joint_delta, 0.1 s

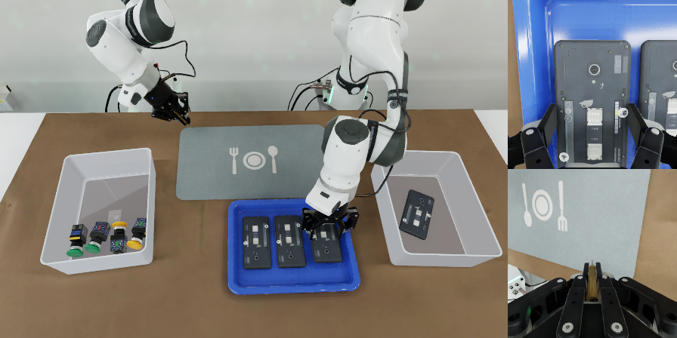R joints 10 -32 7 -161 41 129 -13, 319 -209 116, -3 47 -88, 6 -88 -47, 11. L joints -31 28 9 -104 1 146 -21, 675 186 30, 24 -1 -97, 0 -100 1, 75. Camera 1037 -33 853, -58 3 -81, 3 100 2

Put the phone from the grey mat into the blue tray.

R500500500500500500500489 L494509504504511509486460
